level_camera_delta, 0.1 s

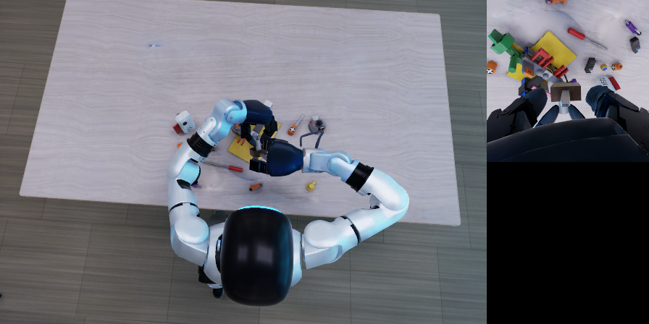R 56 771 193, -33 89 32, -92 -23 -32, 43, tips -19 63 129, -18 115 127, -51 51 53. L 42 787 243, 3 82 -58, 92 20 33, 13, tips 1 72 125, 2 92 129, 43 43 56. Camera 996, 0 97 23, 100 0 0

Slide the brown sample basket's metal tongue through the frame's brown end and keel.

R504495503500501500507t500501500i500500500m500500500 L500500500500500500487i500500500
